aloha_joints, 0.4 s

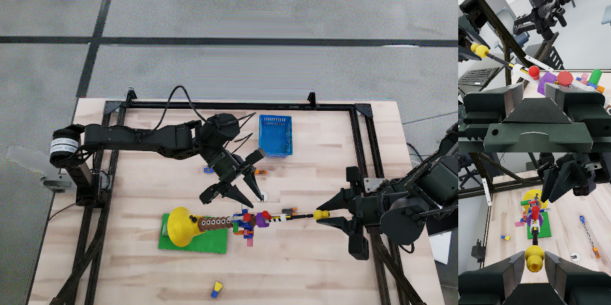R joints 42 68 80 -59 33 -142, -122 -177 336, 4 80 -60, 99 -13 -11, 23. L joints 7 102 81 -6 51 -126, -77 -32 295, -71 -65 -27, -47 72 -52, 26. Camera -296 25 1045, 42 0 -91, 1 -100 0
[0.128, 1.774, 1.414, -0.109, 0.896, -2.207, 0.33, 0.728, 1.190, 1.389, -1.024, 0.579, -2.472, 0.29]

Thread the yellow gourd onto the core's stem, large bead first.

[0.128, 1.774, 1.414, -0.109, 0.896, -2.207, 0.35, 0.707, 1.197, 1.374, -0.995, 0.565, -2.484, 0.00]
